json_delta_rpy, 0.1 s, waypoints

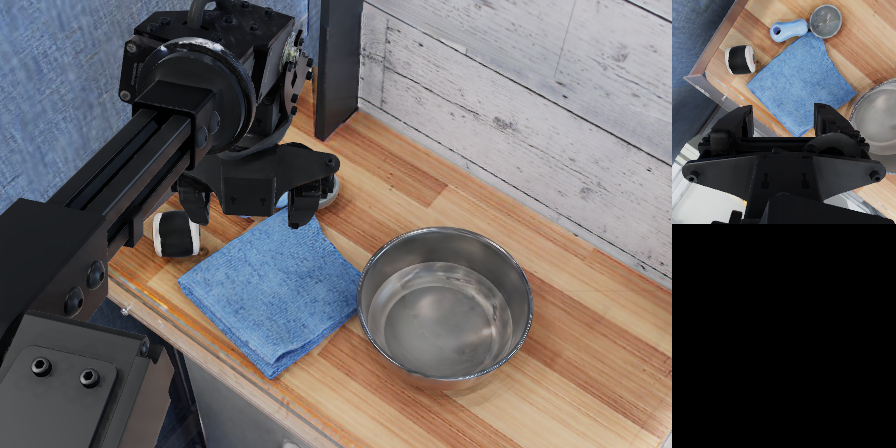R 241 136 127, 5 16 -99, 63 -77 -9, 49. Camera 5 -126 612, 44 35 -83, 63 -78 0

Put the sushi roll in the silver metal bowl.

{"arm": {"position": {"x": 2.0, "y": 6.2, "z": -7.7}, "rotation": {"roll": 7.6, "pitch": -0.9, "yaw": 9.9}}}
